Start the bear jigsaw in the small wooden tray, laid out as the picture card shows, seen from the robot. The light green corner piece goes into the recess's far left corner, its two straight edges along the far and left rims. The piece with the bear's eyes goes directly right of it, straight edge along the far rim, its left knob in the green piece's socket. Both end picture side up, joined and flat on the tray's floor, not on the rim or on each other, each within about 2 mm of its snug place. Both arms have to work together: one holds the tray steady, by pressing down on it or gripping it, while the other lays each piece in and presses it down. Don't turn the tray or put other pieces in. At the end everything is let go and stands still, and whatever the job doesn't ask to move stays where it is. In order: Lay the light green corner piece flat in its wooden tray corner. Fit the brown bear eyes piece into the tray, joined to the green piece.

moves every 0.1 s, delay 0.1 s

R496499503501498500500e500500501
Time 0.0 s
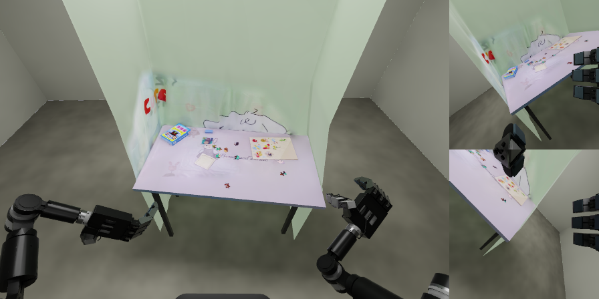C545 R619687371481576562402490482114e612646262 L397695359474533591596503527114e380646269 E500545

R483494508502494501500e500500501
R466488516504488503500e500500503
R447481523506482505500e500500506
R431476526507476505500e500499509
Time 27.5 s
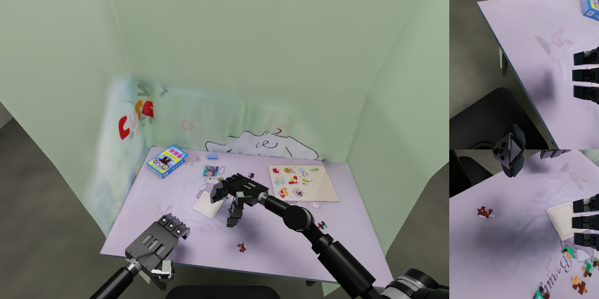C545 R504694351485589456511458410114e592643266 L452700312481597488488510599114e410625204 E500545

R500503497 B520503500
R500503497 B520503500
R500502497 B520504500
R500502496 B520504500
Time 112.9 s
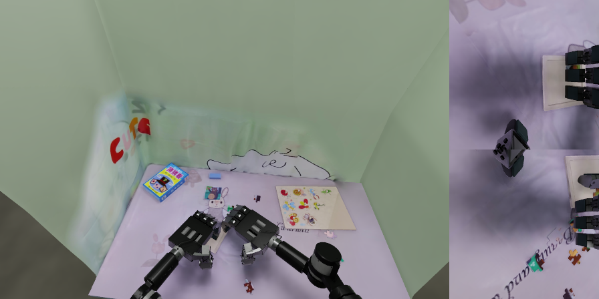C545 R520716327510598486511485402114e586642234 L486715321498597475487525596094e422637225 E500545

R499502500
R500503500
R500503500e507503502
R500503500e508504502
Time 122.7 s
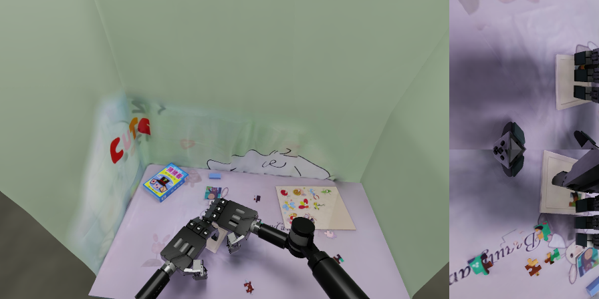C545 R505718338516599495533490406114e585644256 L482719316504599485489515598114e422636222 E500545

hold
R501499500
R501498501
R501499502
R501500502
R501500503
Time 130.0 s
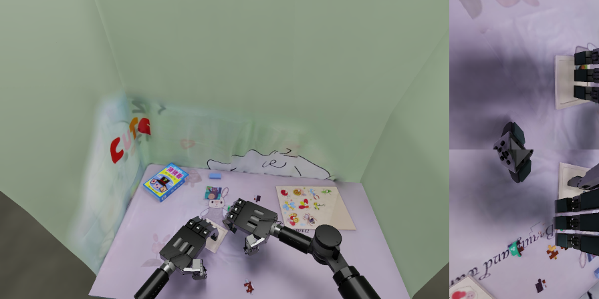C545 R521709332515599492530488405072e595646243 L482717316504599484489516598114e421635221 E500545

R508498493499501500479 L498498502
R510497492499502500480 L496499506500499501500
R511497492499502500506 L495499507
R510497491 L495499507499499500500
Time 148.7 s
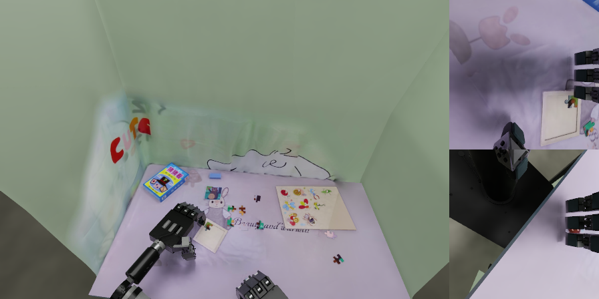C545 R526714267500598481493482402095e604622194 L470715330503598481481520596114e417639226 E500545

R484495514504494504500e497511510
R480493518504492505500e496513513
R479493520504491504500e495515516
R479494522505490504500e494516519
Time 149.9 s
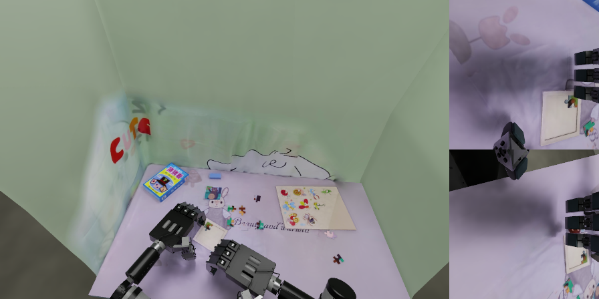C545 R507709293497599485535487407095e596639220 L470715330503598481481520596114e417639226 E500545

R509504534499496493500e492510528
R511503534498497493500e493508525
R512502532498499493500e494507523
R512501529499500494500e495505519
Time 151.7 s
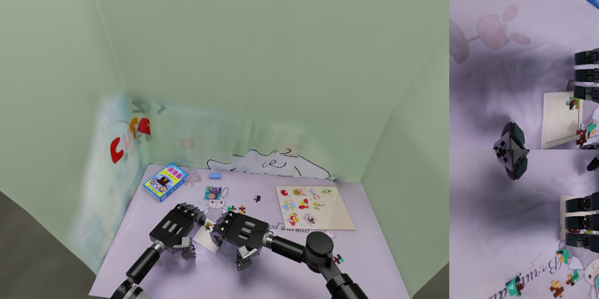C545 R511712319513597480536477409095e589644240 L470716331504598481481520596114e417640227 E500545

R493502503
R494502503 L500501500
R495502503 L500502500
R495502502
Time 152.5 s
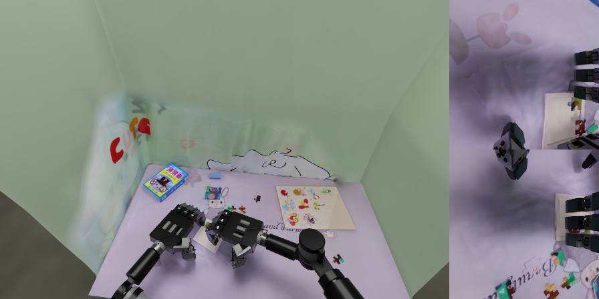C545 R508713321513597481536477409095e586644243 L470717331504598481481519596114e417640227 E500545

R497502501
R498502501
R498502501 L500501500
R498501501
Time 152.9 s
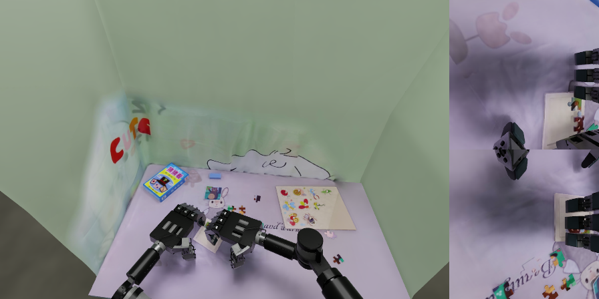C545 R507714321513597480536477409095e586644244 L470717331504598481481519596114e417640228 E500545

R498501501 Le505499500
R498502501 Le505499500
R498502501
R498501500
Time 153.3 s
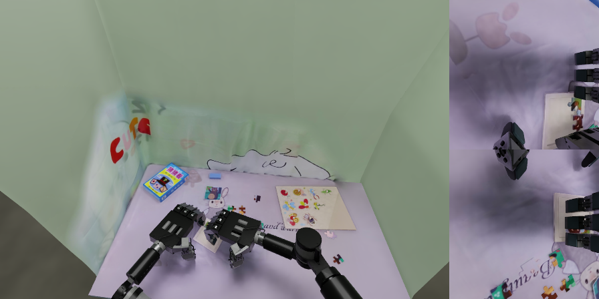C545 R506714322513597480536477409095e585644245 L470717331504598481481519596114e418639228 E500545

R498501500
R498502501
R498502501
R498501501
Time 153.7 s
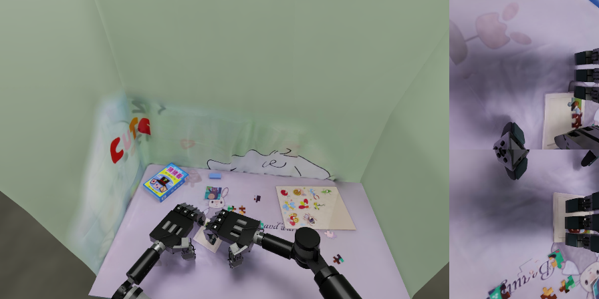C545 R505715322513597480536477409095e585644246 L470717331504598481481519596114e418639228 E500545

R498501501
hold
hold
hold
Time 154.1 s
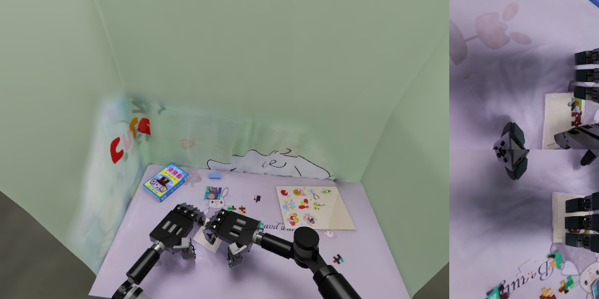C545 R505715322513597480536477409095e585644246 L470717331504598481481519596114e418639228 E500545

hold
L500502500
L500504500
R502500498500500500506 L501503500
R504500497500500500506 L500501500
R504500498
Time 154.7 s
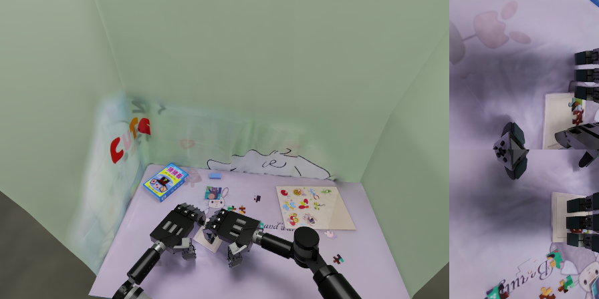C545 R505715322513597481536477409099e585644246 L470718331504598482481519596114e419640228 E500545

R504501497500500500506
R504501497500500500506
R504501497
R503500498
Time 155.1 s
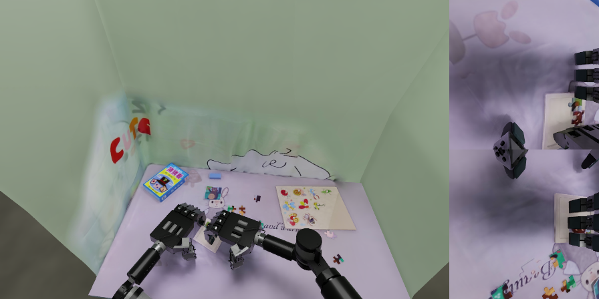C545 R506715321513597481536477409105e586644245 L470718331504598482481519596114e419640228 E500545

R503500499500500500506
R503501498500500500506
R503501498
R502500499
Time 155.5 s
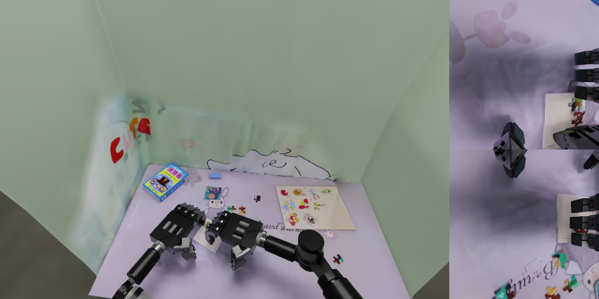C545 R507715320513597481536477409110e586644243 L470718331504598482481519596114e419640228 E500545

R502500499
R502501498
R502501499
R502500499500500500506
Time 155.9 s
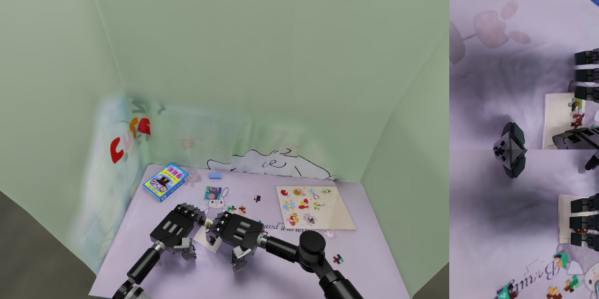C545 R508715320513597481536477409109e587644243 L470718331504598482481519596114e419640228 E500545

R502500499500500500506
R502501499
R502501499
R502501498
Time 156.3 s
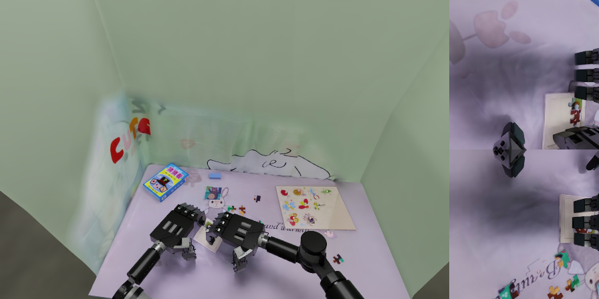C545 R509715319513597481536477409114e587644242 L470718331504598482481519596114e419640228 E500545

R502500498
R502500499
hold
hold
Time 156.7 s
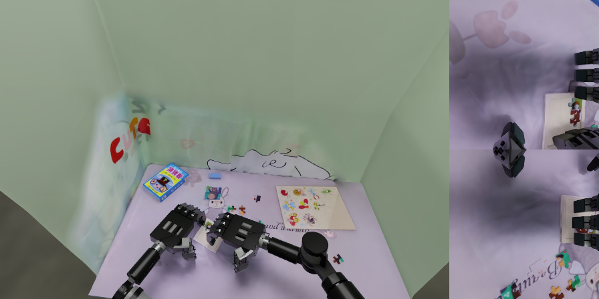C545 R509715319513597481536477409114e588644242 L470718331504598482481519596114e419640228 E500545

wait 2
R501496500
R501492500
R499495505501500499500
R497500508502500499500
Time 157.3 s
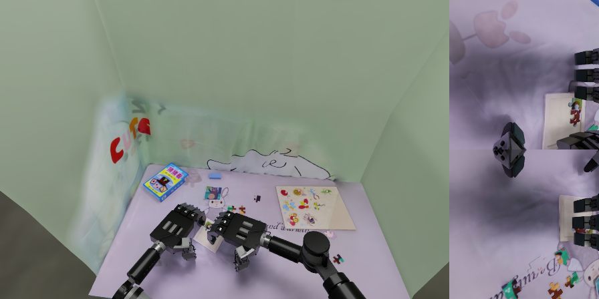C545 R510713319513597481535477409114e588644241 L470718331504598482481519596114e419640228 E500545

R497502509503500500500
R497501509
R496500508501501500500
R498501508502501499500
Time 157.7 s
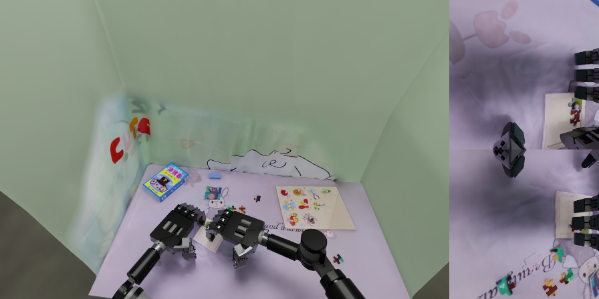C545 R509713322514598484535480409114e587644243 L470718331504598482481519596114e419640228 E500545

R498502507
R498501505
R498500505501500500500
R498501505
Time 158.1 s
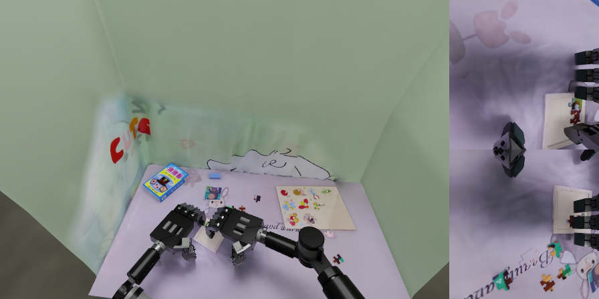C545 R508713325514598485535481408114e586644245 L470718331504598482481519596114e419640228 E500545

R499501504501500500500
R499501504502500500500
R499501503
R498500503
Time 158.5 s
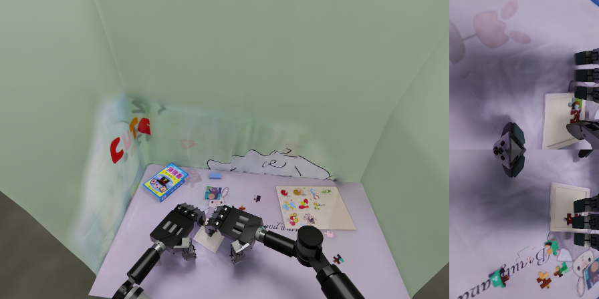C545 R507713326514598487535483408114e586644246 L470718331504598482481519596114e419640228 E500545

R499500503
R499501503501501499500
R499502501
R500502500
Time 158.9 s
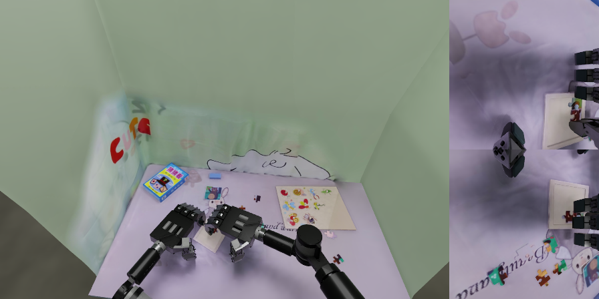C545 R507714328515598488534484407114e586644247 L470718331504598482481519596114e419640228 E500545

R500503500
R500503500
R500502500
R500502500
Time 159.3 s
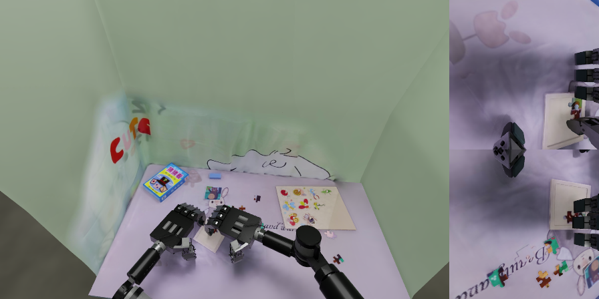C545 R507715328515598488534483407114e585644247 L470718331504598482481519596114e419640228 E500545

R500503500
R500503500
R500503500
R500502500
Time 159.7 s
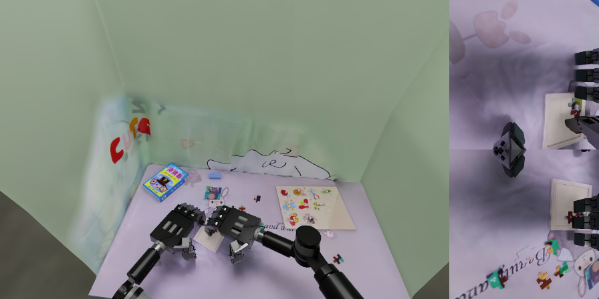C545 R507715328515598488534484407114e585644247 L470718331504598482481519596114e419640228 E500545

hold
hold
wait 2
R500501500
R500502500
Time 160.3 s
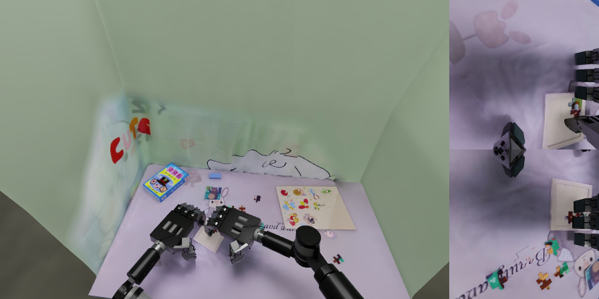C545 R507716328515598488534484407114e586644247 L470718331504598482481519596114e419640228 E500545

R500503500
R500503500
R501502501
R501501502
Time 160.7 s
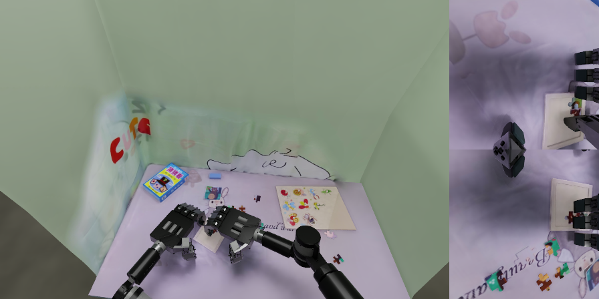C545 R507716328514598488534484407114e586644248 L470718331504598482481519596114e419640228 E500545

R502501502
R502501502
R502501502
R501500502
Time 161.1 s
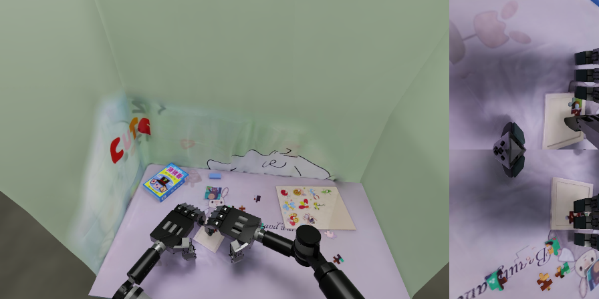C545 R507716328514598488534484407114e586645248 L470718331504598482481519596114e419640228 E500545

R501501502
hold
hold
hold
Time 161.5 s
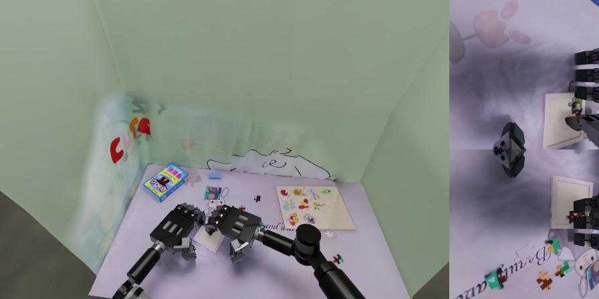C545 R507716329514598488534484407114e586645249 L470718331504598482481519596114e419640228 E500545

hold
R501500500
R502500499
R502500499
R502501499
R502501499
R502500499
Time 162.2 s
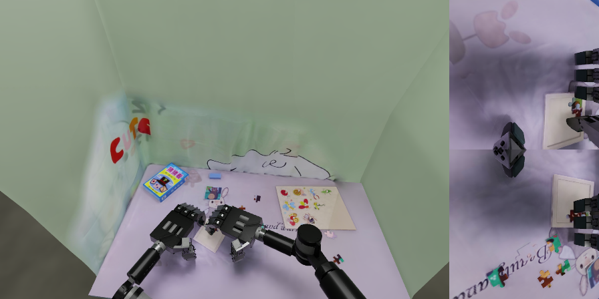C545 R508716329515598488534484407114e586645249 L470718331504598482481519596114e419640228 E500545

R502500498
R502500498
hold
R501501499
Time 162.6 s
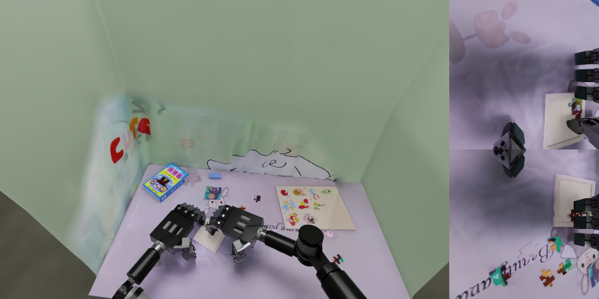C545 R509716329515598488534484407114e587645248 L470718331504598482481519596114e419640228 E500545

hold
hold
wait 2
R499499500
R498498501
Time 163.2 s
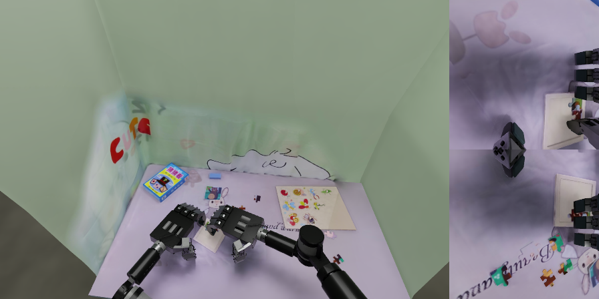C545 R510716329515598488534484407114e587645248 L470718331504598482481519596114e419640228 E500545

R497498501
R496498500
R496499500
R496500501
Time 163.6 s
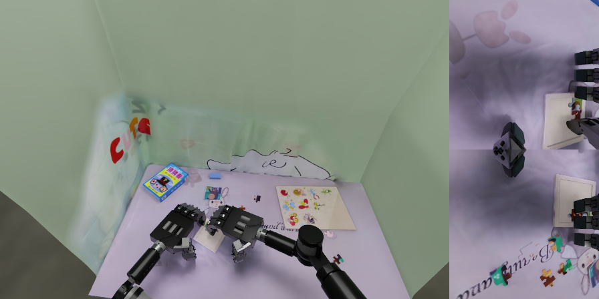C545 R509716328515598488534484407114e587645248 L470718331504598482481519596114e419640228 E500545

R497500501
hold
R498500501
R497500501
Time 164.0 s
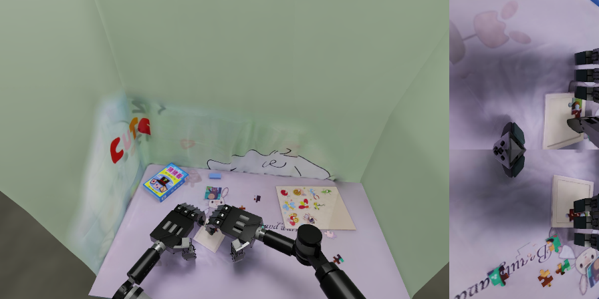C545 R508716329515598488534484407114e586645248 L470718331504598482481519596114e419640228 E500545

R497500501
R498500500
R499501500
R500502500
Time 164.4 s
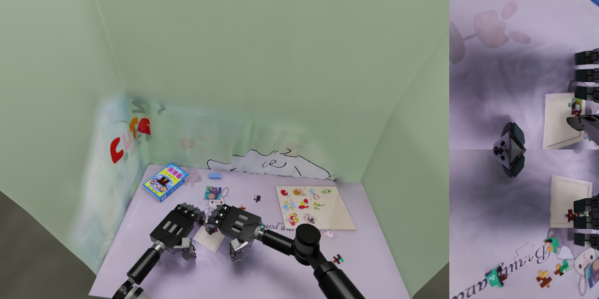C545 R507716329515598488534483407114e586644249 L470718331504598482481519596114e419640228 E500545

R501503500
R501503499
R501503499
R500502499
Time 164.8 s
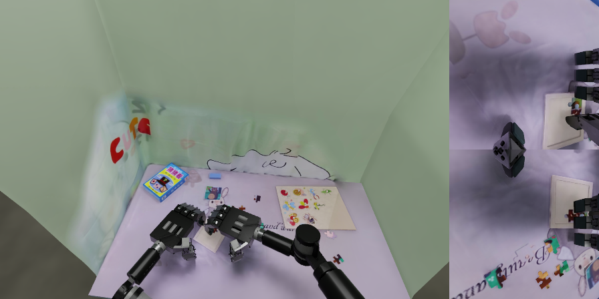C545 R507716329515598488534484407114e586644249 L470718331504598482481519596114e419640228 E500545

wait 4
R501501500
R502501500
R502500499
R502500499
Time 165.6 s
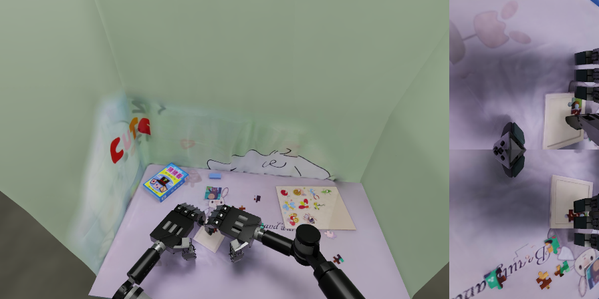C545 R507716329514598488534484407114e586645249 L470718331504598482481519596114e419640228 E500545

R502501499
R502501500
hold
hold
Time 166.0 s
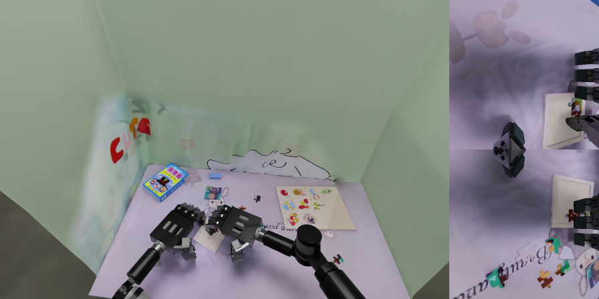C545 R508716329515598489534484407114e586645249 L470718331504598482481519596114e419640228 E500545

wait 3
R501500501
R501500501
R501501501
R501501501
R501501502
R501501501
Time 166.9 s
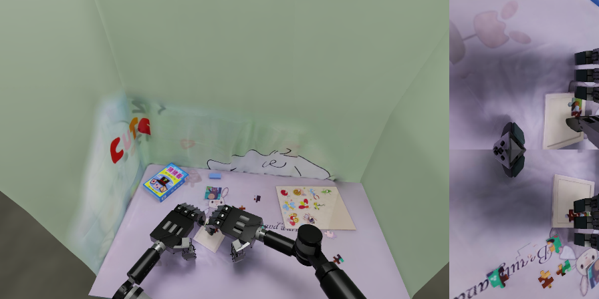C545 R508716329514598488534484407114e587645249 L470718331504598482481519596114e419640228 E500545

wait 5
R501500501
hold
R501501501
hold
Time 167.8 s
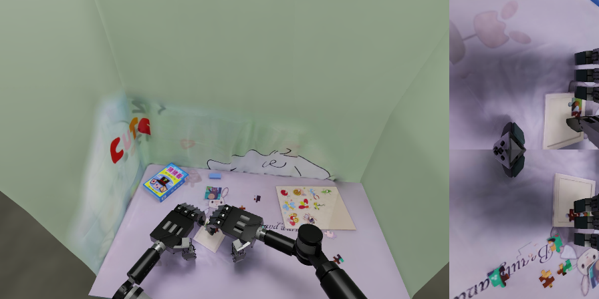C545 R509717329514598488534484407114e587645249 L470718331504598482481519596114e419640228 E500545

R501500501
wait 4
R500501500
R499502500
R499502500
